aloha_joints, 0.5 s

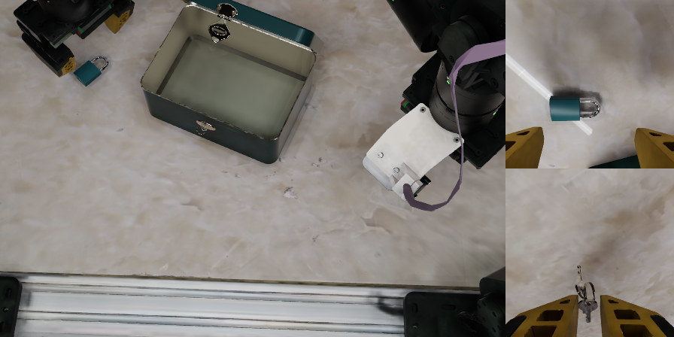R joints 30 70 49 -66 11 -105, 184 -240 103, 14 -15 -98, 71 70 -1, 12. L joints -25 106 73 -54 1 -73, 308 158 51, 3 -2 -100, 75 -66 4, 59. Camera -104 -49 709, 37 1 -93, 4 -100 0
[-0.444, 1.850, 1.266, -0.940, 0.017, -1.281, 0.64, 0.520, 1.223, 0.848, -1.148, 0.198, -1.837, 0.13]

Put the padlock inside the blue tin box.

[-0.447, 1.924, 1.205, -0.861, 0.013, -1.283, 0.66, 0.520, 1.223, 0.848, -1.148, 0.198, -1.837, 0.00]
